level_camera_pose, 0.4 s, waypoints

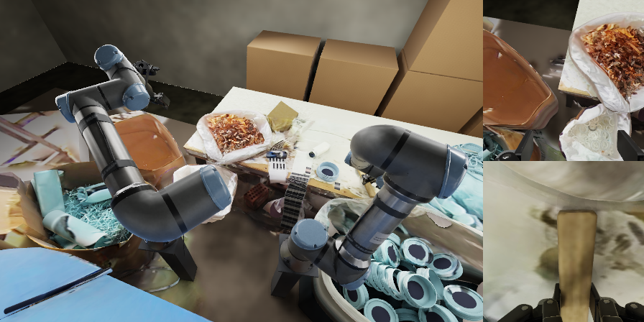R 674 934 682, -1 97 26, -100 0 -4, 32. L -362 533 789, 8 88 48, 99 0 -17, 88. Camera 952, 0 74 67, 100 0 0
R668733420499597526400500496032 L410633447508588548599500483088

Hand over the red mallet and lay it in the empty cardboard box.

R667726421499597525400500497000
